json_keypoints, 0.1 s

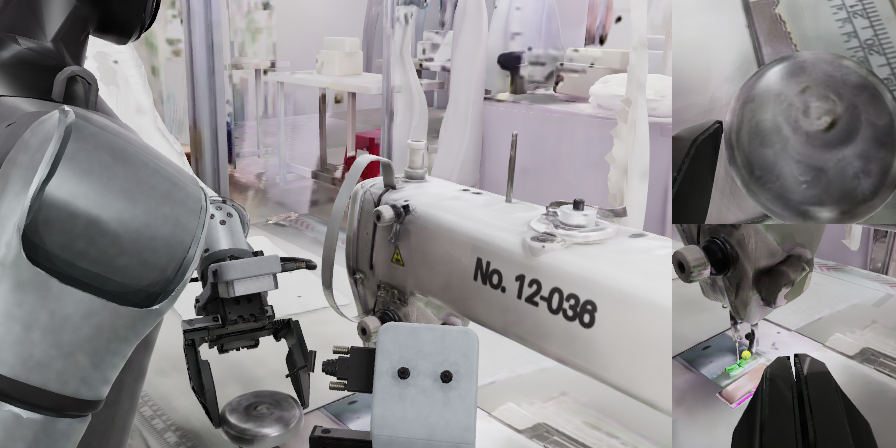R 183 -150 107, 71 70 -5, 70 -71 -1, 0. L 145 14 40, -18 -76 -63, -98 22 1, 68. Camera -81 -429 345, 54 79 -29, 83 -56 0
{"right": {"points": [97.9, -234.4, 113.6, 176.4, -143.3, 107.1, 190.4, -157.6, 106.9]}, "left": {"points": [166.3, 104.9, 115.1, 102.6, 23.4, 40.2, 188.0, 4.1, 39.7]}}

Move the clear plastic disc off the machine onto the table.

{"right": {"points": [98.0, -234.5, 113.4, 176.5, -143.4, 107.1, 190.5, -157.7, 106.9]}, "left": {"points": [169.8, 113.2, 124.4, 108.6, 30.6, 50.5, 187.4, 12.4, 49.8]}}
